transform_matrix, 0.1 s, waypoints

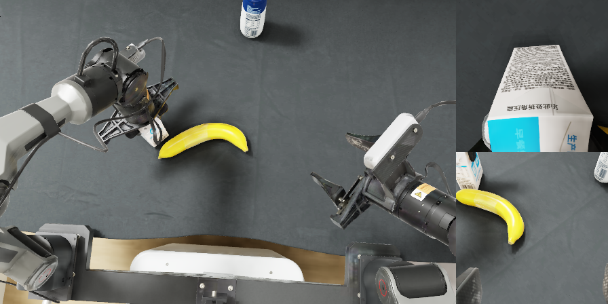R 184 -170 231, 48 60 -63, 79 -62 1, 73. L 260 160 84, -4 2 -100, 70 -71 -4, 41. Camera 69 -13 851, 18 1 -98, 7 -100 0
right matrix: 0.385 0.786 0.483 0.184 0.503 -0.618 0.605 -0.170 0.774 0.010 -0.634 0.231; gripper: 0.073
left matrix: 0.712 0.701 -0.036 0.260 0.702 -0.712 0.017 0.160 -0.013 -0.037 -0.999 0.084; gripper: 0.041

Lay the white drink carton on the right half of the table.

right matrix: 0.361 0.826 0.433 0.176 0.523 -0.563 0.639 -0.161 0.772 -0.004 -0.636 0.224
left matrix: 0.659 0.749 -0.073 0.256 0.744 -0.663 -0.087 0.136 -0.113 0.003 -0.994 0.151; gripper: 0.036
